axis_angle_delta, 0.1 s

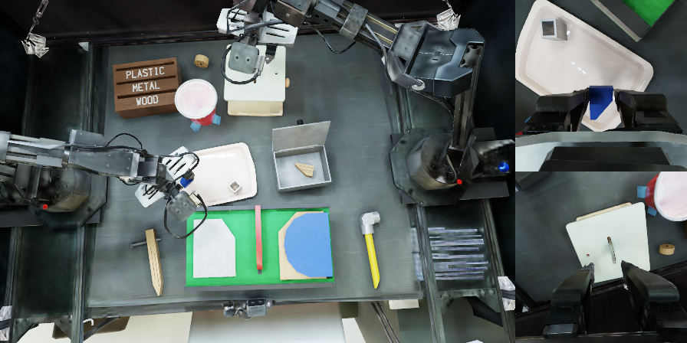R 230 -39 202, -7 0 -100, 32 95 -2, 33. L -9 156 63, 1 -25 -97, -62 76 -20, 29. Camera -168 -18 852, 21 -1 -98, -6 -100 -1

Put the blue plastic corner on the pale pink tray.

right position: 0.9 1.1 0.0; rotation: 0.07 -0.29 0.95 14.2; gripper: 3.4
left position: 0.2 0.0 -0.2; rotation: 0.47 -0.80 0.37 0.3; gripper: 0.0
